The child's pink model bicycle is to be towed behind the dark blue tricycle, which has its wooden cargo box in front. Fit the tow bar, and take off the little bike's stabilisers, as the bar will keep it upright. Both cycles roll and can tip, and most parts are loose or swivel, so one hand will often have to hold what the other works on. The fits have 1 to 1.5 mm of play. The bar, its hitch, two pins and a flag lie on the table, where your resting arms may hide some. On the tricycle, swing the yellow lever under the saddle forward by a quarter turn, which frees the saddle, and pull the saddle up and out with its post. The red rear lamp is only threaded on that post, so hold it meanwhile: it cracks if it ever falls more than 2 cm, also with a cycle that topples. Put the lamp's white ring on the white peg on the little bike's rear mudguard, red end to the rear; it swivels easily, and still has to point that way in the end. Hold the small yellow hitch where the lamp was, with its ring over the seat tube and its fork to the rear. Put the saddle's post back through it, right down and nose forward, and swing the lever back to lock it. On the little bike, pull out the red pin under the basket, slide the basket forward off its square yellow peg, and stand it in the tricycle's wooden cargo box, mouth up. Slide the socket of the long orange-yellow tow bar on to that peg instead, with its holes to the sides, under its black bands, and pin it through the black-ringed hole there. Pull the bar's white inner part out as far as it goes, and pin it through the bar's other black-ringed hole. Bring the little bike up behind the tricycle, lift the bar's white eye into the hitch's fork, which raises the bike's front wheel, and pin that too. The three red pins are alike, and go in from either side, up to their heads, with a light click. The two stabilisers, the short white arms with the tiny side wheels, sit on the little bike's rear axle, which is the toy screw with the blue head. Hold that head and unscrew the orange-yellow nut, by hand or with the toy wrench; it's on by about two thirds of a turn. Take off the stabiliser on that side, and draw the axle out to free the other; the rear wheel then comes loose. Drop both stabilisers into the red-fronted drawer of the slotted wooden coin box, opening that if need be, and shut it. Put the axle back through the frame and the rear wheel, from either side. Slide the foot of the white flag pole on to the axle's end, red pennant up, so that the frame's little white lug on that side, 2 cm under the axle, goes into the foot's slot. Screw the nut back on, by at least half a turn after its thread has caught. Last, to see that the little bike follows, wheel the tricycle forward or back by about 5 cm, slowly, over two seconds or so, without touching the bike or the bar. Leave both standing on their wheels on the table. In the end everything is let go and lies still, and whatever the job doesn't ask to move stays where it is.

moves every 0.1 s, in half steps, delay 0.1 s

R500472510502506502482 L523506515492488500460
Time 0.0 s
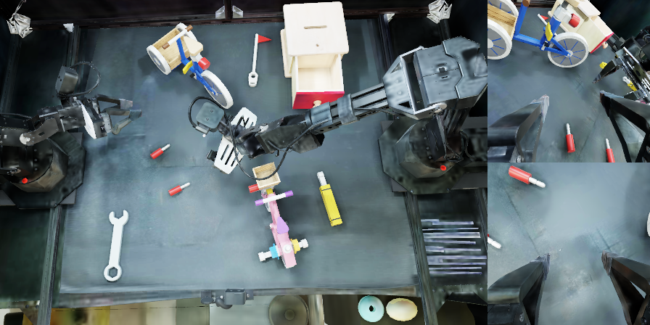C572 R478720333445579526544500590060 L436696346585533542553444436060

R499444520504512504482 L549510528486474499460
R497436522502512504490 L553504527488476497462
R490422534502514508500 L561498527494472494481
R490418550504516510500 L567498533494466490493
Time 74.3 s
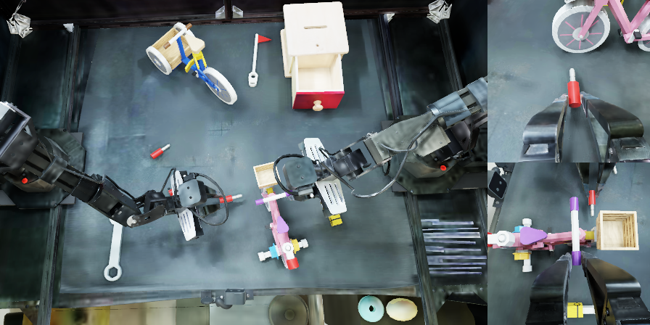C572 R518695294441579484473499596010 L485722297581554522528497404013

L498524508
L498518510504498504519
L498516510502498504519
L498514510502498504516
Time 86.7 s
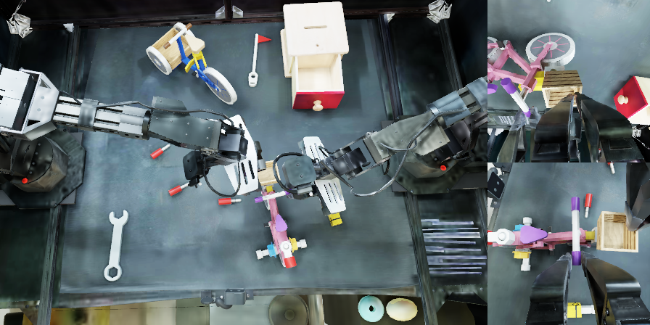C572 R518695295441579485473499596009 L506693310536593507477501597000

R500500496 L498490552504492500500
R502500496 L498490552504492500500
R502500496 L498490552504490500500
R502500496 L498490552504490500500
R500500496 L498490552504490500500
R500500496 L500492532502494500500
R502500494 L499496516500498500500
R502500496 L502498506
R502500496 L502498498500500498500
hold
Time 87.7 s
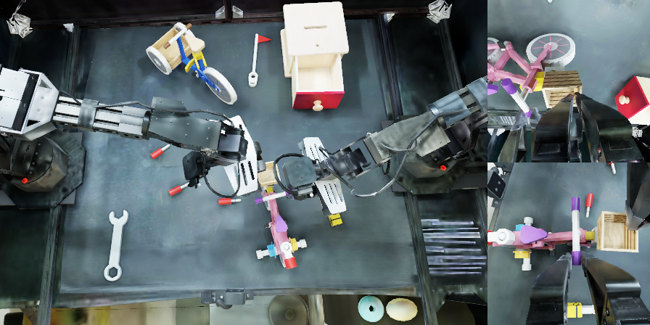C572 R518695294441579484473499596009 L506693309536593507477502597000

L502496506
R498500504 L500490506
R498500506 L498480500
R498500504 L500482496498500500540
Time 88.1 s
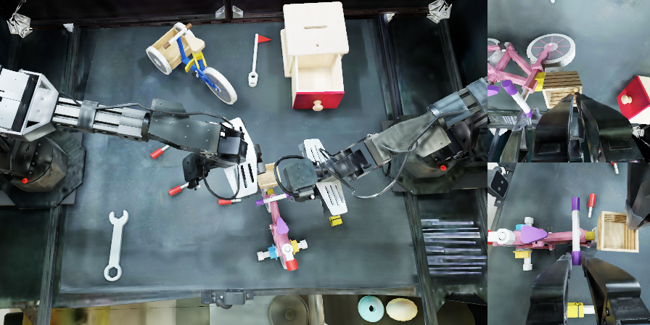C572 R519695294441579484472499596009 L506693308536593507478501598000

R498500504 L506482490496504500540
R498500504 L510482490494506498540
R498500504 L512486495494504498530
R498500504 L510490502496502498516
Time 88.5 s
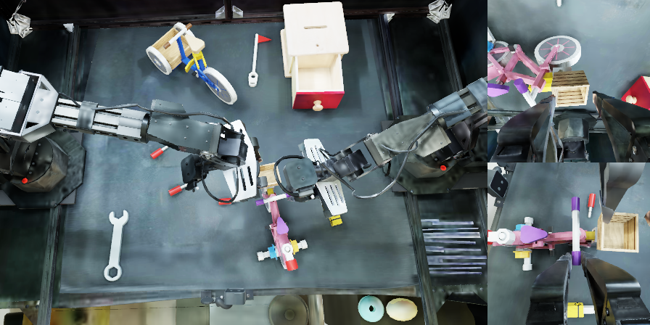C572 R519695294441579484472499596009 L506692305535594504481503598047

R498500504 L510490504498500498506
R498500504 L508490506
L508490508
L508492508
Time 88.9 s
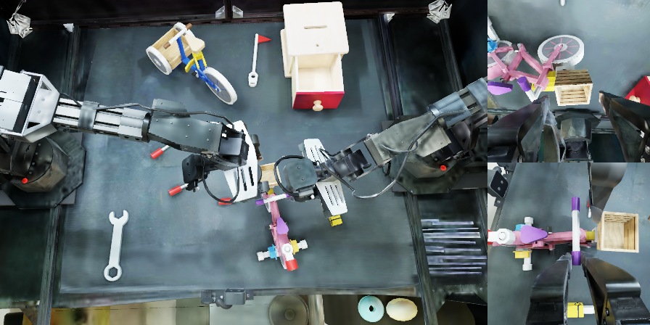C572 R519695294441579484472499596009 L506691305535594502481504598058

L508490508
L504494506
L504496502
hold
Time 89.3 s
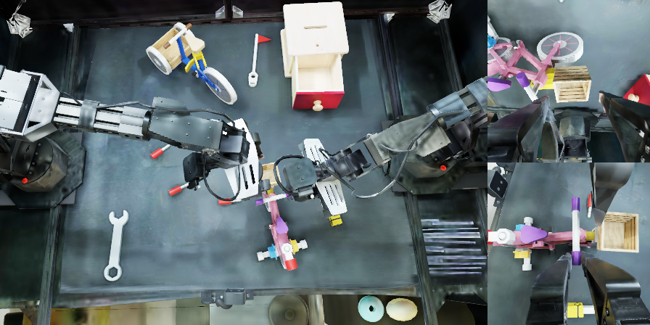C572 R518695294441579484472499596009 L507690305536593502481505598058

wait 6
L502506502
L504510500
L504510500
L502514498
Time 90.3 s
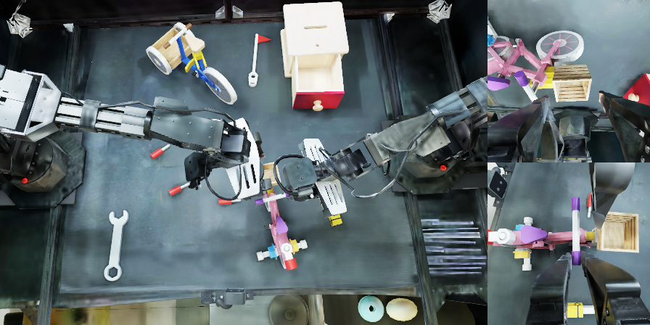C572 R518695294441579484472499596009 L508691306536593502481505598058

L504516498
L504512498
L502514498
L504516498
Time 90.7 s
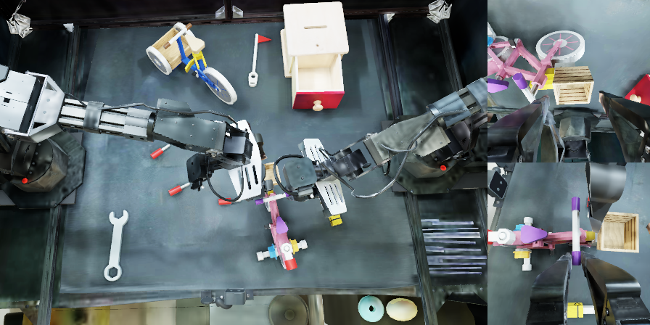C572 R518695294441579484472499596009 L509693306536593502481505598058

L502516498
L502518498500500504500
L502516498
L502514498
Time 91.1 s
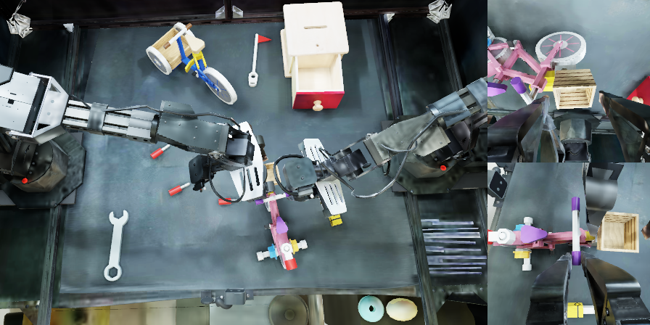C572 R518695294441579484472499596009 L509695305535594502481505598058

L502506498
hold
hold
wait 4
L500498500500500500460
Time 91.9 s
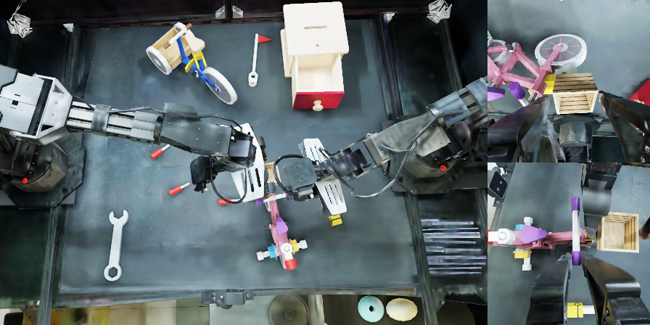C572 R518695294441579484472499596009 L509696305535594502481505598058

L500498500500500498460
L500498500500500498460
L500500500500500500460
L500500500500500500460
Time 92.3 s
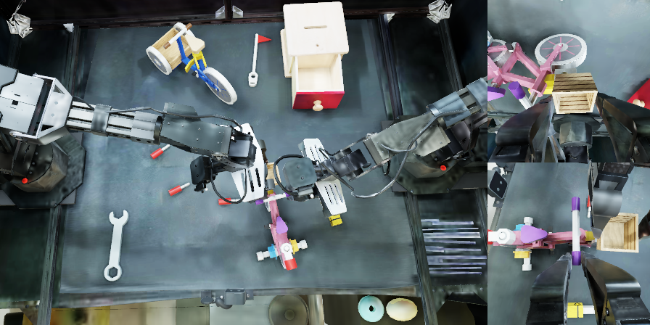C572 R518695294441579484472499596009 L509696305535594502481505598044

L500498500500500500460
L498500500506494502490
L498496500512486505490
L496498510510488504490
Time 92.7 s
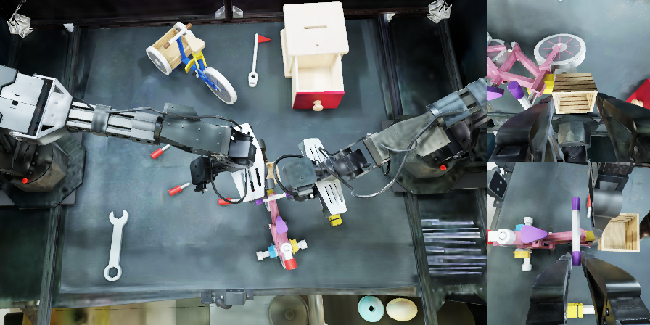C572 R518695294441579484472499596009 L509696306534594505478503598044

L493500520506494502490
L493500530
L488500539
L488496543
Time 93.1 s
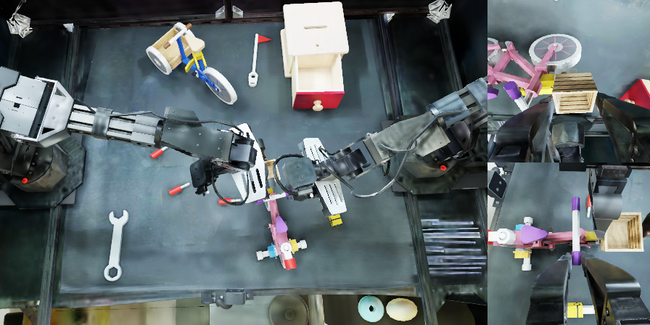C572 R518695294441579484473499596009 L509696307533594508476500597044

L486498543
L488498537
L491496526
L491492518
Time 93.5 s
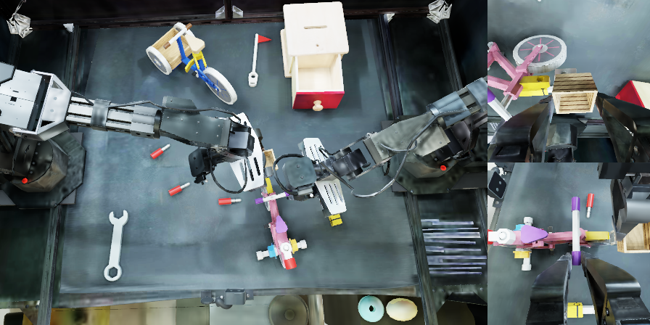C572 R518695294441579484473499596009 L508697313533594509474499597044

L491490514
L489490518
L489490522
L491490516
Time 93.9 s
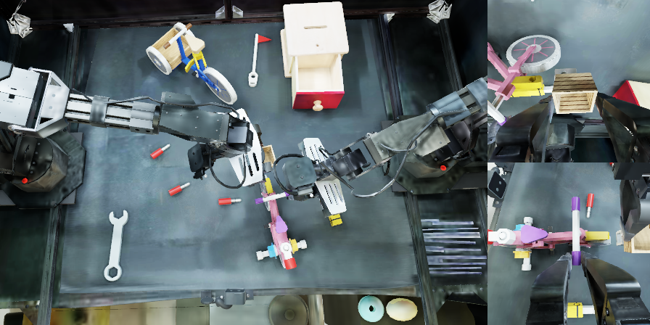C572 R518695294441579484473499596009 L507697315533594509475499597044

L494492510
L494494504
L494494500
L492494502
L492492502
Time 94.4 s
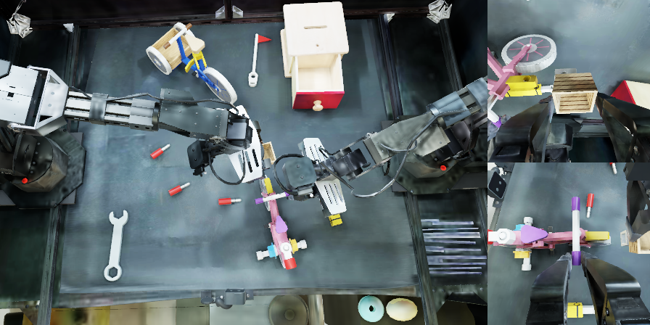C572 R518695294441579484473499596009 L507697317533594509474499597044

L494494502
hold
hold
hold
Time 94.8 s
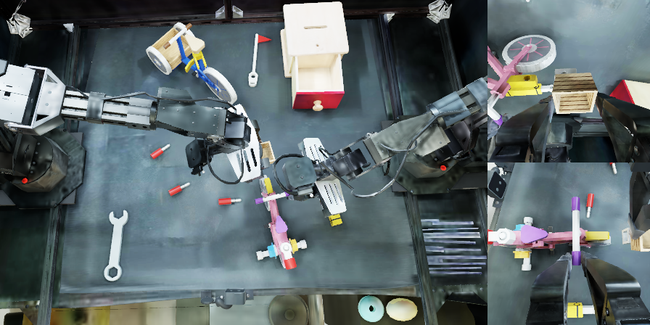C572 R518695294441579484473499596009 L506696317533594509475499597044

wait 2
R500500500500500500524 L491484524494488502490
R500500498500500500524 L484468549490476504490
R500500500500500500518 L485466553490474504490
R510486502 L487462559488470501490
R520474507 L485460559486468501490
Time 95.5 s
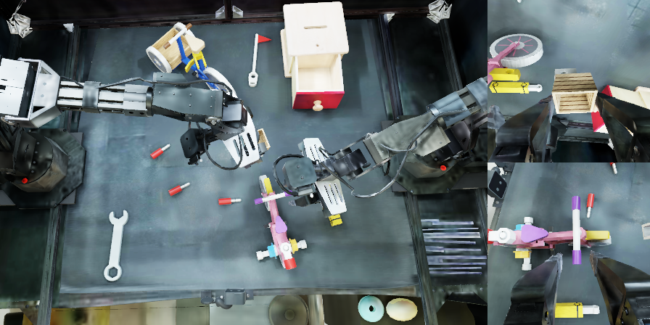C572 R518695294441579484473499596031 L503693324528596509464502593044

R520472507 L488462549488472499490
R524472507498512498513 L485462557488470499490
R528470507496522494513 L481464559486468501490
R524472505496520496507 L486468551488472501490
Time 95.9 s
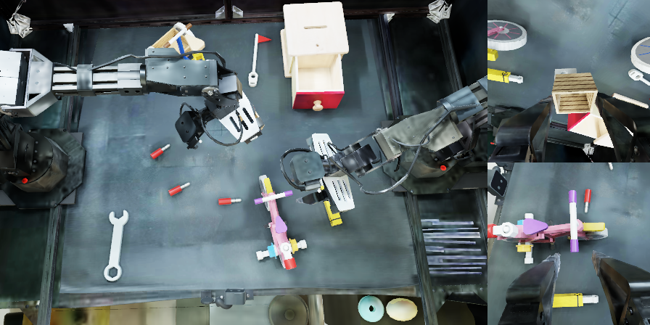C572 R522691296442580486477500597040 L499688333525597506448508585044

R524480505496524496500 L483468559488470501490
R526488505496530494500 L481466561488468499490
R522492503498526494500 L483468553490472500490
R522500501498526494500 L483466557488470499490
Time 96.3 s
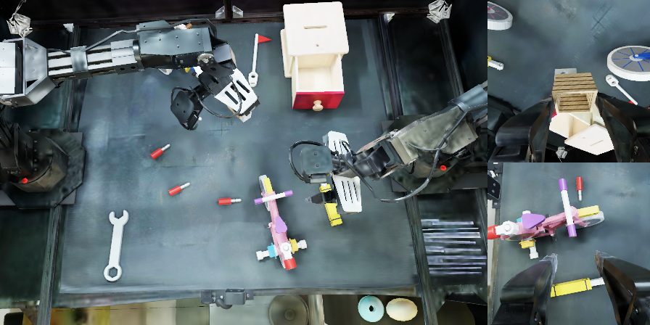C572 R527689296444583493493504600043 L495683344522598504434512574044

R522508501496530494500 L479468559486468501490
R520510501496526494500 L483472553488472499490
R520516501496526492500 L481472557488472501490
R522524503498530490500 L481468561488468501490
